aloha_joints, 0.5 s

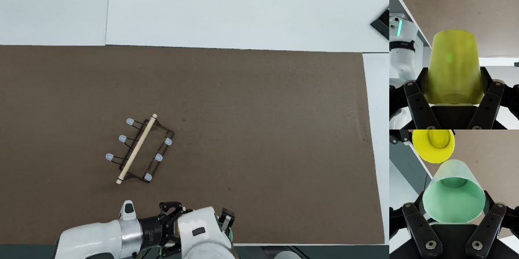R joints 28 -14 22 -108 1 86 -15, 274 -56 322, -7 -16 -98, 91 -42 1, 77. L joints -16 -36 -31 -159 -93 128 -69, 264 8 194, 0 -83 -56, 100 0 0, 71. Camera 457 13 865, 14 -2 -99, 0 -100 2
[-0.284, -0.621, -0.537, -2.770, -1.626, 2.233, -1.196, 0.81, 0.483, -0.238, 0.383, -1.888, 0.023, 1.500, -0.266, 0.87]

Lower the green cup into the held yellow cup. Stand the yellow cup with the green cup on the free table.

[-0.295, -0.577, -0.633, -2.742, -1.720, 2.365, -1.233, 0.36, 0.508, -0.172, 0.421, -1.868, 0.008, 1.548, -0.274, 0.41]
